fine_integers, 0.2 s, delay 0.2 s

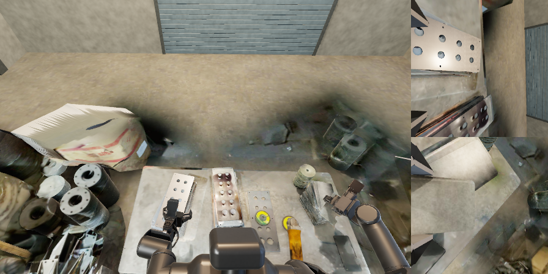R 366 -578 206, 30 -30 -91, -71 -70 0, 83. L 353 223 177, 79 -13 -60, -15 -99 2, 107. Camera -83 76 1264, 65 2 -76, 2 -100 0
36618,-57818,20603,26891,-11226,5994,8308,35305,22281,17684,27288,-1883,13695,10660

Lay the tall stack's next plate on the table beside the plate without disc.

32874,-57170,20694,27564,-9944,6166,6890,35305,22281,17684,27288,-1883,13695,10660
